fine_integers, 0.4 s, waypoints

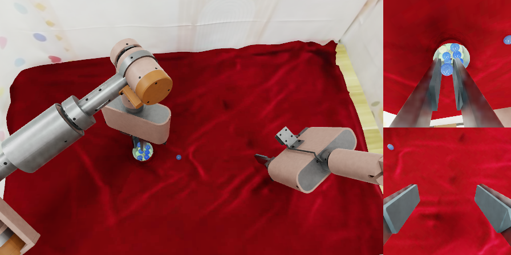R 433 -142 113, 40 30 -87, 61 -79 1, 67. L 474 165 63, -17 8 -98, -39 -92 -1, 12. Camera 258 61 695, 37 -4 -93, -4 -100 2
43325,-14213,11284,-27394,-9307,-7385,6709,47382,16493,6306,-30209,6056,2800,1241

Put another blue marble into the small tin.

43332,-14233,11277,-27400,-9303,-7386,6772,47632,16437,5828,-30158,6050,2759,797
